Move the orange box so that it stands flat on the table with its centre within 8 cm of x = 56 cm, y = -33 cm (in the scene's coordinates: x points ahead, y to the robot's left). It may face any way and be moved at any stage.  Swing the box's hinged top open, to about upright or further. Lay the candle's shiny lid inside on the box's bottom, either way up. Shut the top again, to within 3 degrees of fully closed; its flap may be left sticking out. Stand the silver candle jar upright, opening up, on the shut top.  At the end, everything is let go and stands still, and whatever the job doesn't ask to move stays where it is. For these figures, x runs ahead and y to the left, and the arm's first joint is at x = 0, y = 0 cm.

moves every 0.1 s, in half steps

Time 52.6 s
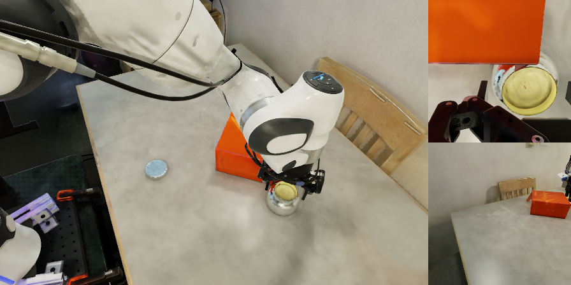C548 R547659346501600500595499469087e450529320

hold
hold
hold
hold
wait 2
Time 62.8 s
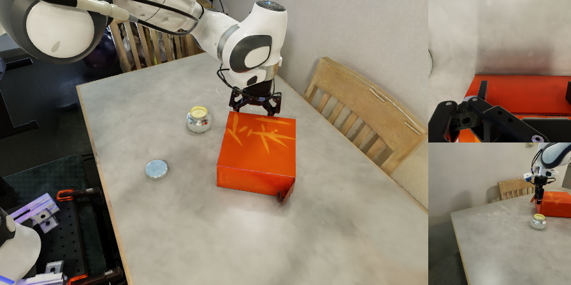C548 R530655407498600499599501483087e445535344

R430486376501472497500
R431488378501470497500
R434488379501470497500
R441488379502470495500
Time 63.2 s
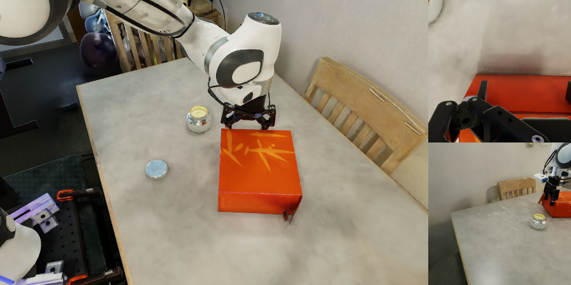C548 R523654391497600499600503497087e441525337

R446488379502468495500
R452488378502468495500
R456488378502468495500
R463488379502468495500
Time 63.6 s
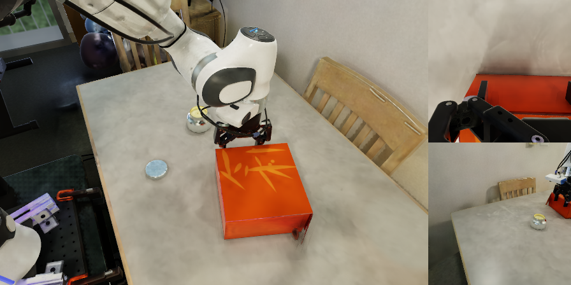C548 R519654375497600499599503513087e437518329

R468488379502468495500
R473488380502468495500
R479488382501468493500
R484488383501470493500
